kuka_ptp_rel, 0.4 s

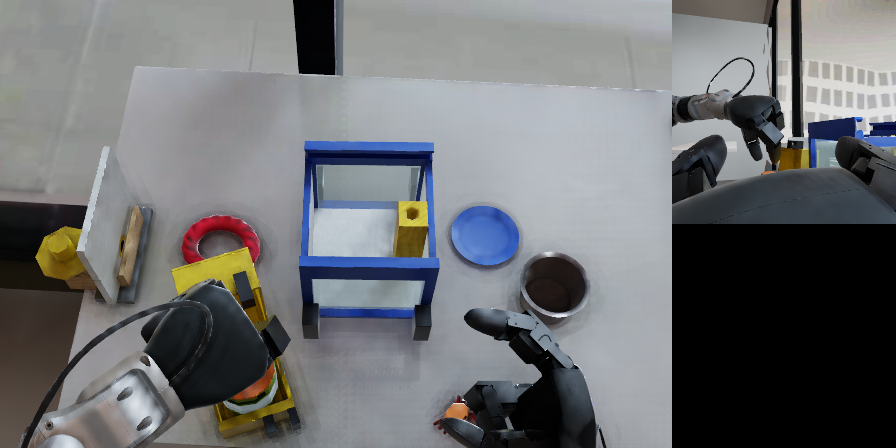R joints -3 -52 65 -2 60 -50 -23, 229 -96 132, 24 87 44, 96 -27 -1, 80, tips -22 36 129, -23 129 123, -50 42 51. L joints -8 57 -30 -32 70 -9 -13, 252 114 95, 46 18 -87, 38 -92 1, 45, tips -3 48 123, 0 104 126, 41 35 57. Camera 6 4 773, 49 1 -87, 1 -100 -1

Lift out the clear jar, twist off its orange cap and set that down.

R: PTP_REL {A1 -0.04, A2 0.05, A3 0.00, A4 0.00, A5 -0.05, A6 0.04, A7 -0.03}
R: GRIP(86.1)
L: PTP_REL {A1 -0.07, A2 -5.06, A3 -4.92, A4 4.56, A5 6.53, A6 1.21, A7 3.03}
L: GRIP(51.3)
